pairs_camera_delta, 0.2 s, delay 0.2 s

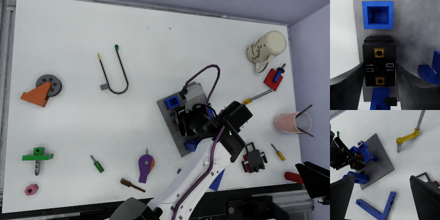R 383 154 522, -28 -86 43, 72 10 68, 82. L 65 28 658, -40 -37 84, 89 -39 24, 46. Camera 700, 23 -12 -97

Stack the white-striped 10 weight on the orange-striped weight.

R: position x=+0 y=+0 z=+0 rotation rx=+0.1 ry=+0.0 rz=-0.1 | L: position x=-3 y=-1 z=+6 rotation rx=-0.5 ry=-0.4 rz=-0.8 grip=-45
